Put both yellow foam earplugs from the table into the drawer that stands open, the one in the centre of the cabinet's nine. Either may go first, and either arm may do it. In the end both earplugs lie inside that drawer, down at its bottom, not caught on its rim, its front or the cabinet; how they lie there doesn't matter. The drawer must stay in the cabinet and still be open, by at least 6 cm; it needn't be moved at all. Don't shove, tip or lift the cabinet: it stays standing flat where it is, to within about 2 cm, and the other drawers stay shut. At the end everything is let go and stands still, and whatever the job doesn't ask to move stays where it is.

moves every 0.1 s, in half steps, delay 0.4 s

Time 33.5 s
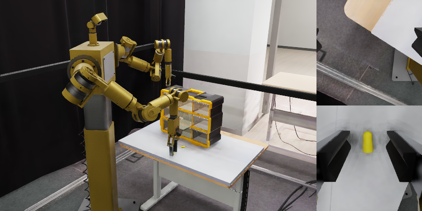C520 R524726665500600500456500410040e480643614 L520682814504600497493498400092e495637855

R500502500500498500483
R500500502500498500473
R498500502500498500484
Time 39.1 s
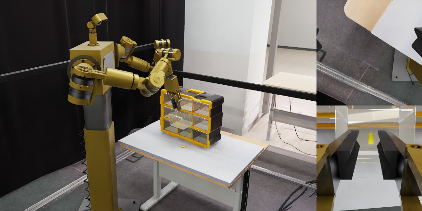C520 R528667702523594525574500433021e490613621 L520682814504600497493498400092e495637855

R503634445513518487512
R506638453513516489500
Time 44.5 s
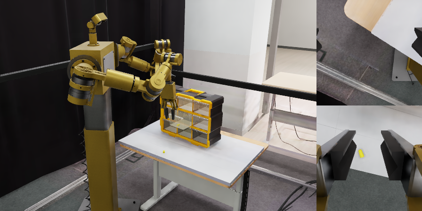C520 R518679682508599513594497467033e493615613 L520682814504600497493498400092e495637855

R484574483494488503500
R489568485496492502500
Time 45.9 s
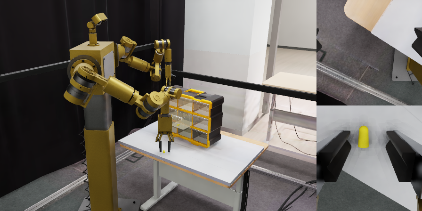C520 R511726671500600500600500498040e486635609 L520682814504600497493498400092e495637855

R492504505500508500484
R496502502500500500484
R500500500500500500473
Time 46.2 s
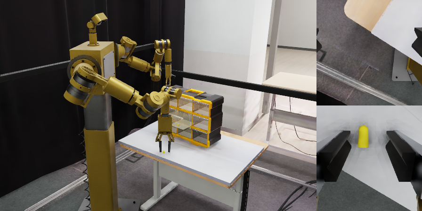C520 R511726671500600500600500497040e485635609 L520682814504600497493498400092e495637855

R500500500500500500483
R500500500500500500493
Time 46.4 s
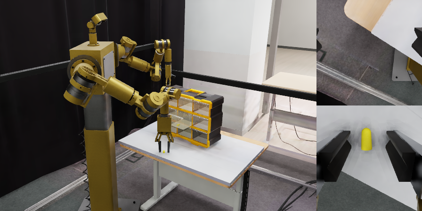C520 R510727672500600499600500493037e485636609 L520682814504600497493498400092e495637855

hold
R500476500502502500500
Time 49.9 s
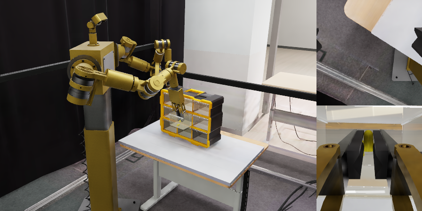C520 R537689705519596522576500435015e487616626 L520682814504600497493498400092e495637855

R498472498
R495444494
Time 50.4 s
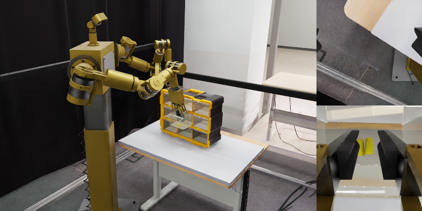C520 R536688705519596521576499435021e487615626 L520682814504600497493498400092e495637855

R471410473515500487540
R473438466515500485540
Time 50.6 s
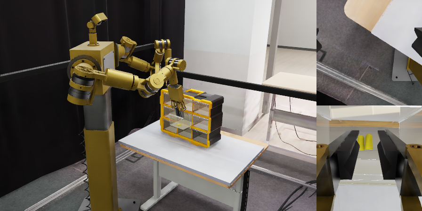C520 R535682704519596521576499435021e488612626 L520682814504600497493498400092e495637855

R475458468515500485539
R486484479507500491527
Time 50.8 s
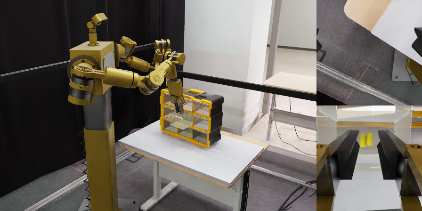C520 R534672703521595523576499435027e489610624 L520682814504600497493498400092e495637855

R499500492502500498513
hold
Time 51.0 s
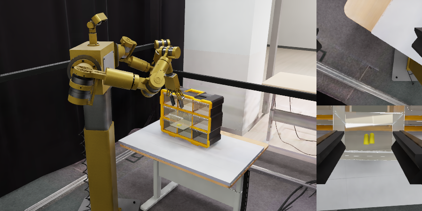C520 R530662700525592529576499435058e492611618 L520682814504600497493498400092e495637855

hold
hold
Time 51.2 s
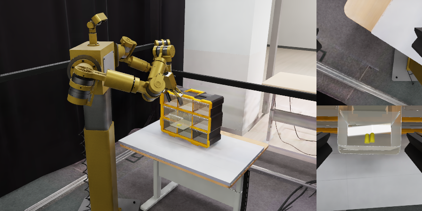C520 R528659698530590533576499435083e493614613 L520682814504600497493498400092e495637855

hold
hold
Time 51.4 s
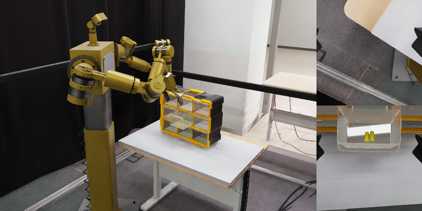C520 R527659697530590533576499435091e493615612 L520682814504600497493498400092e495637855

hold
hold
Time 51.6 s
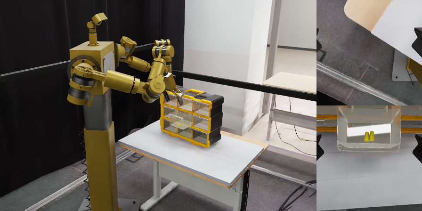C520 R527659697530590533576499435091e493615612 L520682814504600497493498400092e495637855

hold
hold
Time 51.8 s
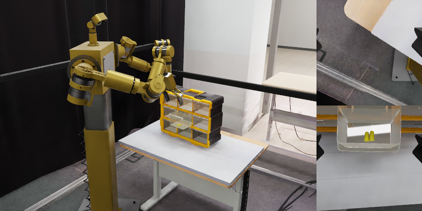C520 R527659697530590533576499435091e493615612 L520682814504600497493498400092e495637855

hold
hold
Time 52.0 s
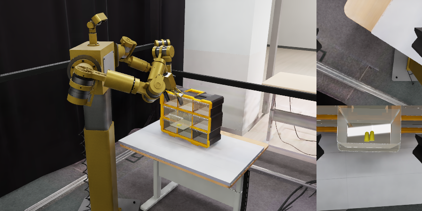C520 R527659697530590533576499435091e493615612 L520682814504600497493498400092e495637855

hold
hold
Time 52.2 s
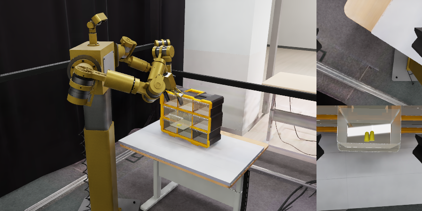C520 R527659697530590533576499435091e493615612 L520682814504600497493498400092e495637855

hold
hold
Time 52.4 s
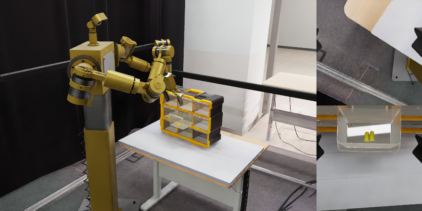C520 R527659697530590533576499435091e493615612 L520682814504600497493498400092e495637855

done
